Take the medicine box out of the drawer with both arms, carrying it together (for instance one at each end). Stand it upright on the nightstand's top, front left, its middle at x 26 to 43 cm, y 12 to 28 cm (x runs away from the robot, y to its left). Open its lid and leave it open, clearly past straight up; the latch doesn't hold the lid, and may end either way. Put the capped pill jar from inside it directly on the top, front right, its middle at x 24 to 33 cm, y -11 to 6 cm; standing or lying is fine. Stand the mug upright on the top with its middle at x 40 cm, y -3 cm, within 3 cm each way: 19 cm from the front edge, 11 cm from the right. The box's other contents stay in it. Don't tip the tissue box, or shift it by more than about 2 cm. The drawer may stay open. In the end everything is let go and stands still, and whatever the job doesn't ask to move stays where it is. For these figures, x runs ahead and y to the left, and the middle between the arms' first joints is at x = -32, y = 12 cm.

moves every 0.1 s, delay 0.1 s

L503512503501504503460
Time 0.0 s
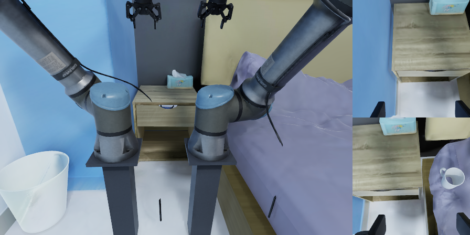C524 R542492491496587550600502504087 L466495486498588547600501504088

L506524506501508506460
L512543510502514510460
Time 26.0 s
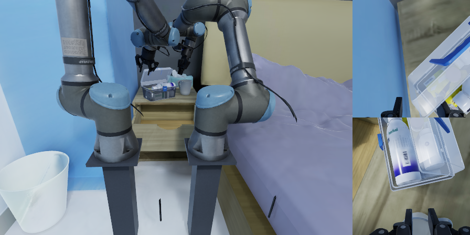C524 R512558570471594482457504590023 L452552542474585546594532493047

R528495498 L474489535
R517496499 L477495530
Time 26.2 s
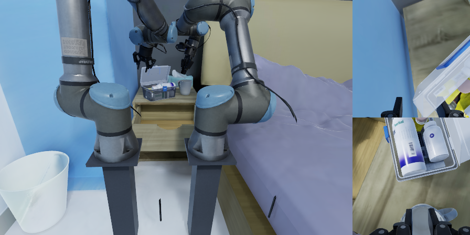C524 R516558570471594482457504590023 L449550546474585546594532493047

R507497499 L481499525
R500497500 L491501514
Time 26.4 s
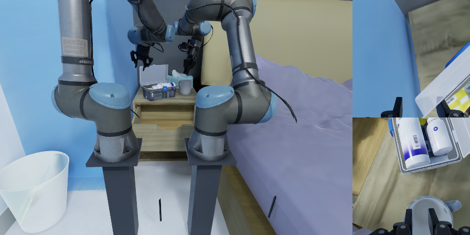C524 R519558570471594481457505590023 L444549553474585546594532493047

R500497500 L496501507
R500498500
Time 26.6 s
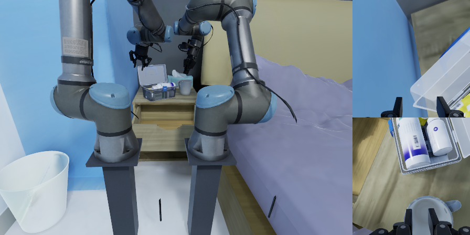C524 R519558570471594482457504590023 L443549554474585546594532493047

R500498500
hold
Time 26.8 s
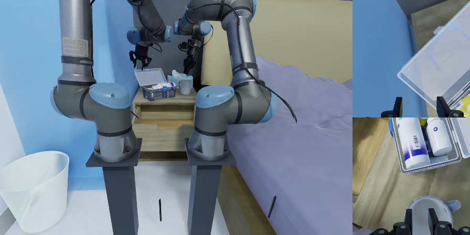C524 R519557570471594482457504590023 L443549554474585546594532493047

hold
hold
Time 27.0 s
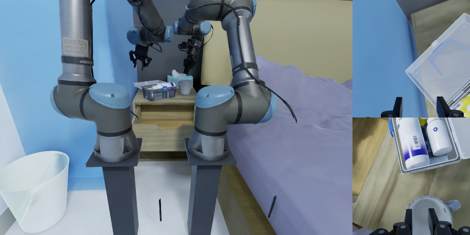C524 R519557570471594482457504590023 L443549554474585546594532493047

hold
hold
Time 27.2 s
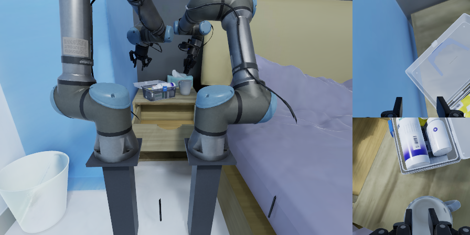C524 R519557570471594482457504590023 L443549554474585546594532493047

L502489498
L504479495
L506461491
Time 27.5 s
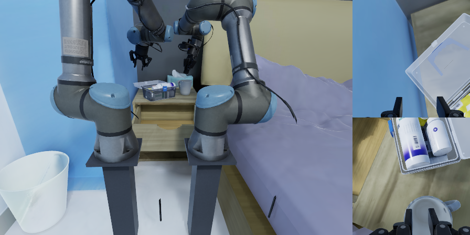C524 R519557570471594482457504590023 L444546554474585546594532492047

L507451489
L508442487
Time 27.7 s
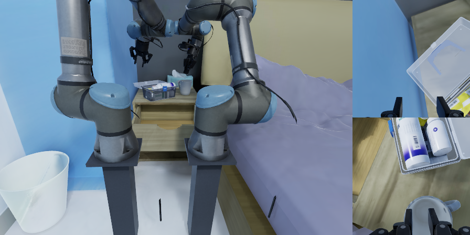C524 R519557570471594482457504590023 L445541552474585546594532492047

L509441487
L508441486
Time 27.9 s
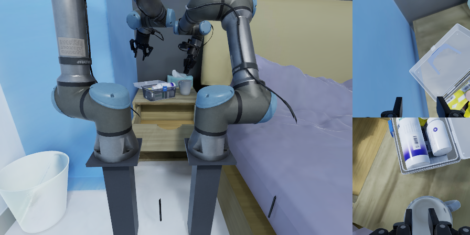C524 R519557570471594482457504590023 L446531550474585546594532492047

L508441487
R488502496501502498513 L508441486
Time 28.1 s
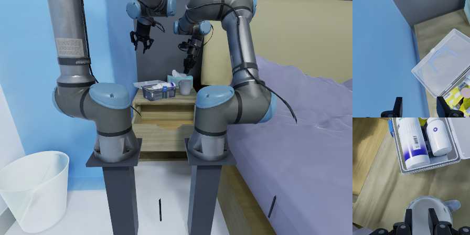C524 R519557570471594482457504590023 L448520547474585546594532492047

R477504491501504497513 L509441487
R457507484502508495512 L509441486
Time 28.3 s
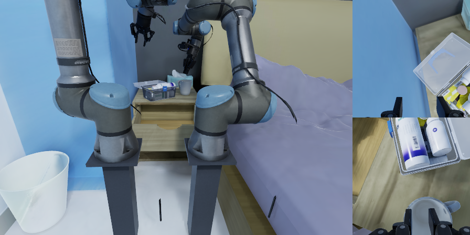C524 R516558569472595483459504591036 L450507544474585546594532492047

R448508481503510494500 L508441487
R439509478504511493500 L508442486
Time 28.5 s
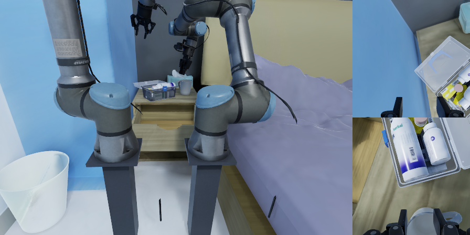C524 R507559565475596486465504594036 L452497542474585546594532492047

R440509478504511492500 L508443487
R440509477504511492500 L507454489
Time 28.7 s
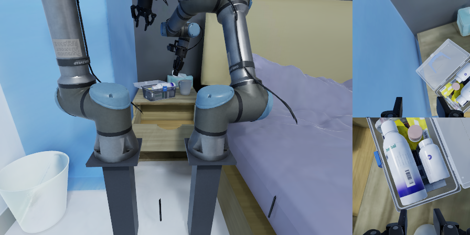C524 R499560562478597490470503595036 L453489540474585546594532492047

R440509477504511492500 L505463492
R450508481504509494500 L502481495
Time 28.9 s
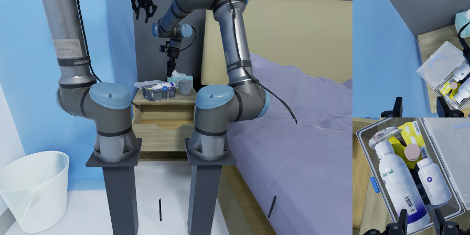C524 R485562557483598495478502598036 L454480538474585546594532492047

R461507486503507496500 L500491498
R481503493501504498500
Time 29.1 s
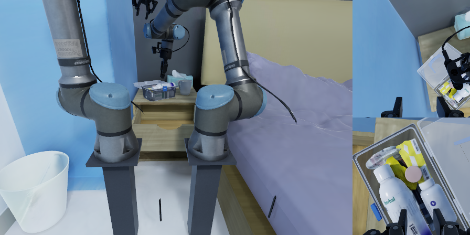C524 R477564554486599498483500599036 L455477538475585546594532492047

R492501497
hold
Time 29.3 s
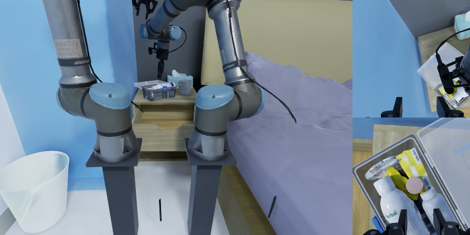C524 R475564554487599498484500599036 L455477538475585546594532492047

hold
hold
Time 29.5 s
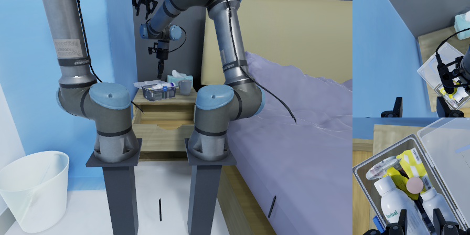C524 R475564554487599498485500599036 L454477538474585546594532492047

hold
R489507497500501498500
R478513494501502496500
R469523491501503495500
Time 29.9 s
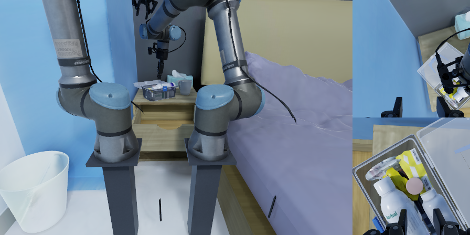C524 R472565553489599498486500599036 L454477538474585546594532493047

R471528491501503494500
R482529494500502496500
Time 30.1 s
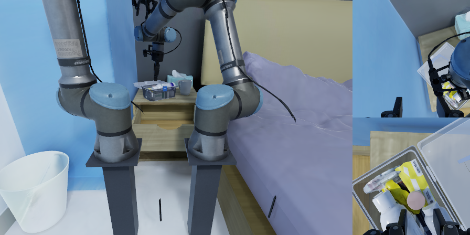C524 R467570551492600499488500599036 L454477538474585546594532493047

R492525497
R500521499
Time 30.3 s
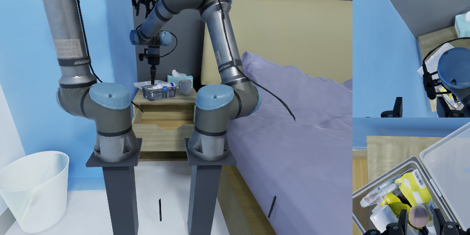C524 R465573551493600500488500599036 L454477538474585546594532493047

R500518499
R500511500500500500463
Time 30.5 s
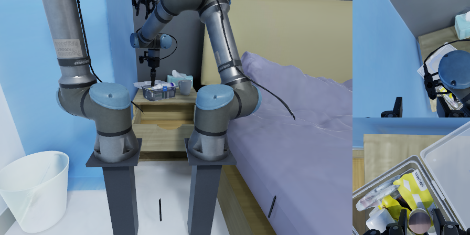C524 R465577551493600500488500599036 L454477538474585546594532493047

R500505500500500500463
R500501499500500500465
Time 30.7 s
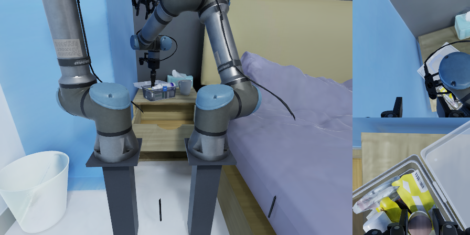C524 R464578551493600500488499599029 L454477538474585546594532493047

R500502499499500500470
R500495499499500500470
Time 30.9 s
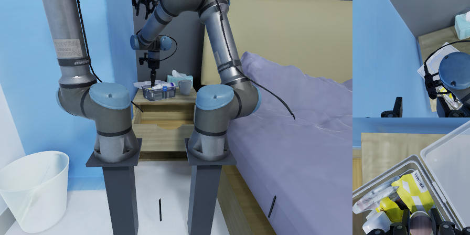C524 R464578551493600500488500599029 L454477538474585546594532493047

R500487500500500500470
R500474500
